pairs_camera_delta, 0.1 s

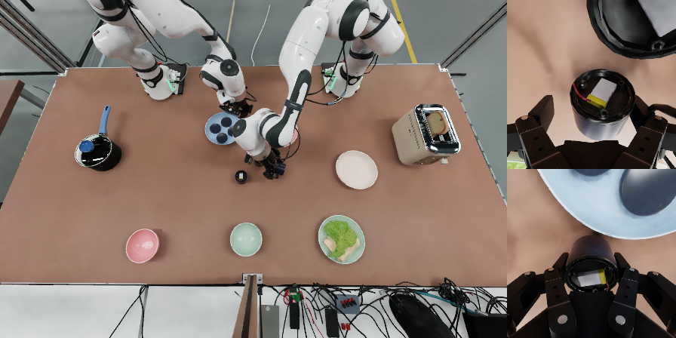R -62 -314 1073, 8 18 98, -92 -37 14, 60. L 121 5 960, 50 43 75, 30 -90 31, 79. Camera 940, -1 -33 -94

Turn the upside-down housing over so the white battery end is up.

R: position x=+3 y=+6 z=+10 rotation rx=-0.1 ry=+0.3 rz=+0.0 grip=-25 | L: position x=+2 y=+1 z=+3 rotation rx=+0.0 ry=-0.3 rz=+0.6 grip=-40
